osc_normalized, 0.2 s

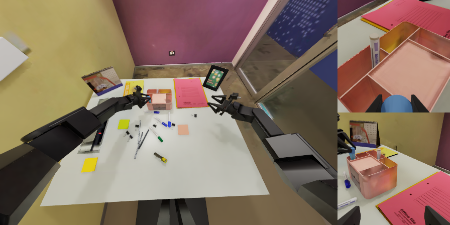R 568 -230 199, 57 82 -7, 82 -57 0, 59. L 644 174 133, 59 -70 -41, -76 -64 -1, 26. Base. Camera 219 26 661, 50 1 -87, 0 -100 0

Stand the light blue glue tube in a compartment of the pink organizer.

[0.000, 0.000, 0.000, 0.000, 0.000, 0.000, -0.20, -0.007, 0.002, -0.105, 0.002, 0.013, 0.006, 0.69, 0.000, 0.000, 0.000]
